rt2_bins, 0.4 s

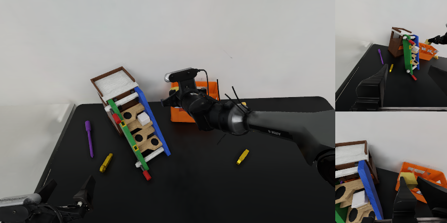R 476 19 211, 85 27 -46, 30 -95 1, 31. L 175 288 201, 94 -6 -33, 0 -99 17, 100. Camera 27 36 628, 65 3 -76, -1 -100 -4

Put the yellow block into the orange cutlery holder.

0 144 101 117 128 133 110 191 128 128 128 128 128 128 0
